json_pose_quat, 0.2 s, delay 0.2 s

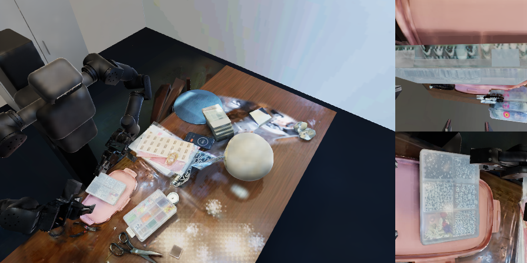R 233 -195 100, -16 58 -80, 98 17 -7, 66. L 126 -50 44, 11 -93 -35, 13 -34 93, 42. Camera 891 -300 1148, -36 53 -77, 82 57 1
{"right": {"position": [0.233, -0.195, 0.100], "rotation": [0.264, -0.619, -0.717, -0.178], "gripper": 0.066}, "left": {"position": [0.126, -0.050, 0.044], "rotation": [0.569, 0.818, 0.083, 0.007], "gripper": 0.042}}

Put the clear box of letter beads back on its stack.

{"right": {"position": [0.234, -0.195, 0.100], "rotation": [0.264, -0.619, -0.718, -0.178]}, "left": {"position": [0.128, -0.046, 0.053], "rotation": [0.608, 0.789, 0.083, 0.014], "gripper": 0.000}}
